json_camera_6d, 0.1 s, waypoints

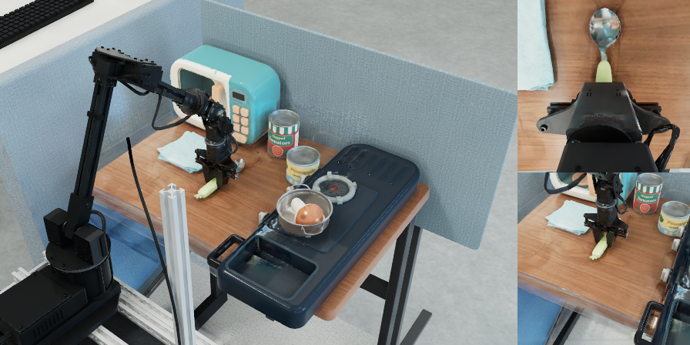R -85 15 1334, 0 80 60, 82 35 -46, 20. Camera 841, 1 -79 -61
{"arm": {"position": [-0.085, 0.015, 1.334], "rotation": [0.575, -0.493, 0.653, 0.818, 0.347, -0.459], "gripper": 0.020}}

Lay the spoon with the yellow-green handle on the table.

{"arm": {"position": [-0.093, 0.030, 1.284], "rotation": [0.585, -0.486, 0.650, 0.811, 0.360, -0.461], "gripper": 0.000}}
